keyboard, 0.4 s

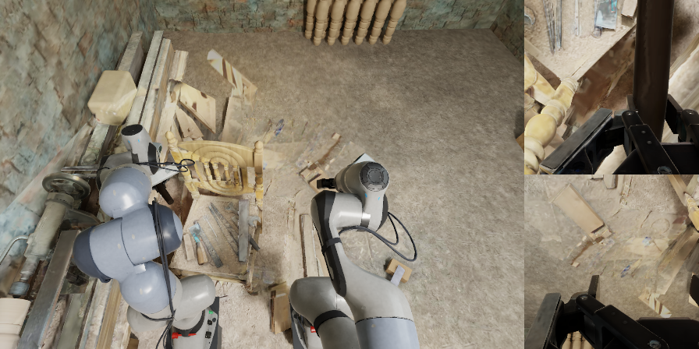R 260 853 535, -1 88 48, -100 0 -2, 88. L -431 1041 639, -1 100 -4, -78 -3 -63, 32. Camera 1357, 0 83 56, 100 0 0

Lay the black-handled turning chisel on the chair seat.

L> d60 f74 s48 e1 x32
